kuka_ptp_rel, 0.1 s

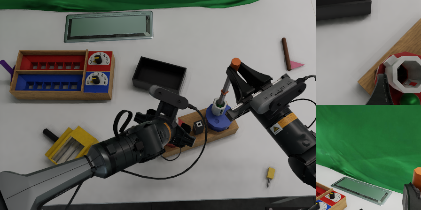R joints 26 55 -28 -2 -24 2, 288 -133 313, 86 50 1, 50 -86 0, 17. L joints -58 91 -63 24 41 -46, 241 -3 140, 44 -25 -86, -48 -88 1, 56. Camera -13 15 858, 39 2 -92, -4 -100 -4

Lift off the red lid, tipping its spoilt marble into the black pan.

R: PTP_REL {A1 0.08, A2 0.61, A3 1.05, A4 0.25, A5 -1.57, A6 -0.22}
R: GRIP(2.6)
L: PTP_REL {A1 -0.02, A2 0.20, A3 0.09, A4 0.15, A5 -0.23, A6 -0.19}
L: GRIP(56.1)
